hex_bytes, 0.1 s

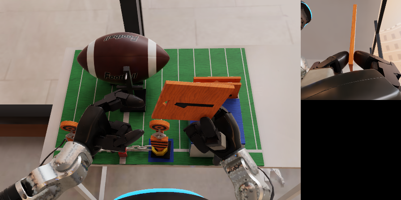R 69 505 266, -53 -84 -9, -5 -7 100, 6, tips -11 80 125, -11 94 123, -48 44 59. L -50 492 261, 97 -23 0, 0 1 100, 48, tips 12 58 125, 13 117 133, 47 44 55. Camera 757, -5 85 52, 100 5 0

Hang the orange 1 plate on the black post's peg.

7FA7FE801800800800FFF8008008008008008008008008008008008008008008008BA800800800800800800800800800
